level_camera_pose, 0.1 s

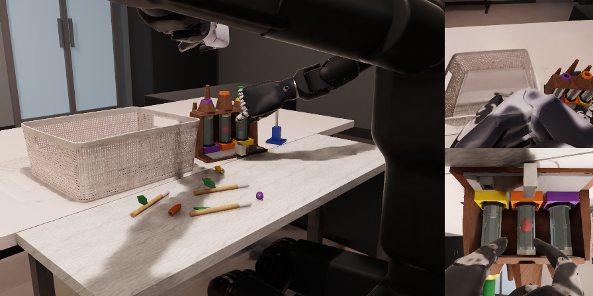R 58 258 1136, -43 61 67, -84 1 -54, 29, tips 7 94 170, 8 145 179, -12 101 122, -23 102 122, -37 101 124. L -63 53 940, -53 53 66, 77 0 63, 41, tips 29 103 164, 31 167 168, 30 111 106, 50 114 101, 65 118 97. Camera 357, 0 28 96, 100 0 0
R515565534457561567416501446029t500500500i500500500m500500500r500500500l500500500 L484513485447553566577500563041t500500500i500500500m500500500r500500500l500500500

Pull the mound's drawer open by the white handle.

R514572530458562566416501446036i500499500 L484513485447553566577500563045i500499500
